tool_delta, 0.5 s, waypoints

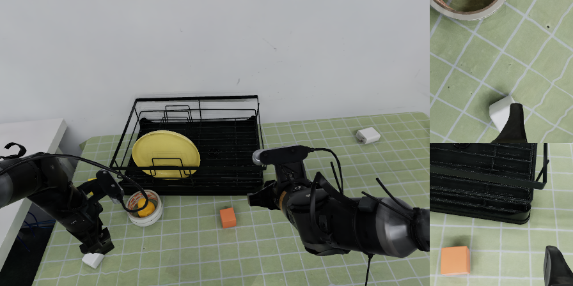R 104 476 312, -6 72 69, 99 -3 12, 21. L -270 529 240, 10 100 -1, 60 -7 -80, 61. Camera 651, -4 73 68, 100 6 0

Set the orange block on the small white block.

R470621472489496511499 L565507519513483572499
